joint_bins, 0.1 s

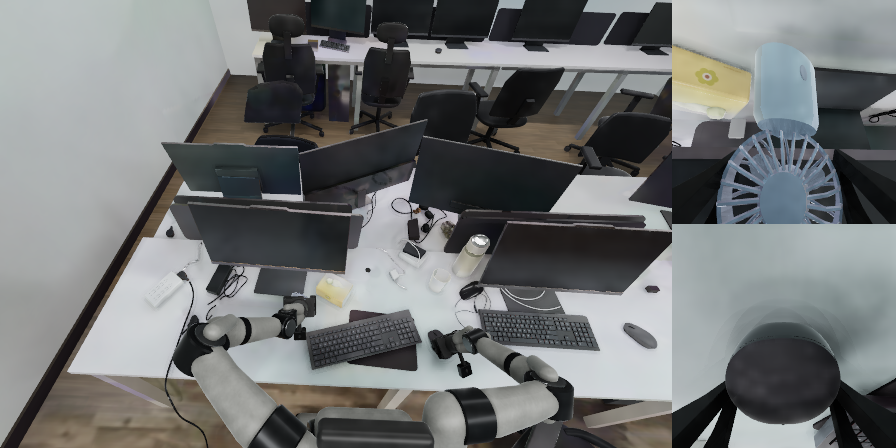R joints -57 68 -89 -89 -109 -25 4, 354 -341 21, 26 11 -96, -40 91 0, 64. L joints -93 48 -119 -107 -59 15 -33, 438 197 148, 66 6 -74, -10 99 0, 66. Camera -50 76 1176, 64 1 -77, 5 -100 3

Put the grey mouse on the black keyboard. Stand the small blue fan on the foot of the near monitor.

128 128 128 128 128 128 128 167 131 130 130 136 126 123 135 175
